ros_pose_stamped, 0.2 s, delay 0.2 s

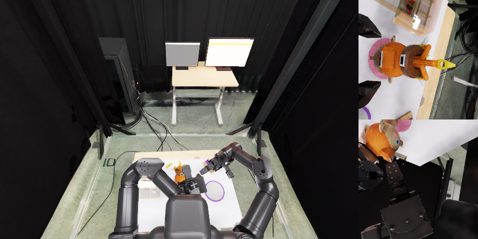R 391 -146 240, -45 87 -21, -29 8 95, 0. L 352 -31 191, 56 19 -81, 31 -95 0, 75. Camera -42 38 1211, 68 -4 -73, -3 -100 2
right_pose: {position: {x: 0.3915, y: -0.1459, z: 0.2399}, orientation: {x: 0.268, y: -0.731, z: -0.622, w: 0.080}}
right_gripper: {position: 0.0000}
left_pose: {position: {x: 0.3522, y: -0.0312, z: 0.1913}, orientation: {x: -0.939, y: -0.150, z: -0.306, w: 0.051}}
left_gripper: {position: 0.0746}

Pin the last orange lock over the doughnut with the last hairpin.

right_pose: {position: {x: 0.3915, y: -0.1461, z: 0.2399}, orientation: {x: 0.268, y: -0.731, z: -0.623, w: 0.079}}
left_pose: {position: {x: 0.3490, y: -0.0093, z: 0.1936}, orientation: {x: -0.957, y: -0.057, z: -0.281, w: 0.044}}
left_gripper: {position: 0.0594}
